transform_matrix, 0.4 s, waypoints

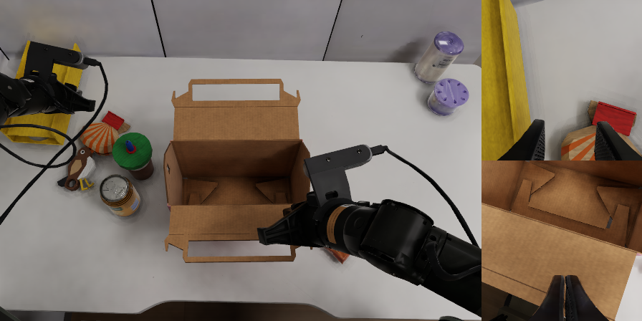R 190 -75 254, 36 35 -86, 33 -91 -24, 0. L 466 338 153, 58 -10 -81, -24 -97 -6, 29. Camera 10 5 863, 40 -1 -91, 0 -100 1
right matrix: 0.872 0.329 0.362 0.190 0.198 -0.914 0.354 -0.075 0.447 -0.237 -0.862 0.254; gripper: 0.000
left matrix: 0.779 -0.241 0.578 0.466 -0.228 -0.969 -0.097 0.338 0.584 -0.056 -0.810 0.153; gripper: 0.029

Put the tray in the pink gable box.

right matrix: 0.878 0.334 0.342 0.186 0.207 -0.910 0.358 -0.074 0.432 -0.244 -0.869 0.261
left matrix: 0.802 -0.118 0.586 0.484 -0.104 -0.993 -0.058 0.366 0.588 -0.014 -0.809 0.144; gripper: 0.030
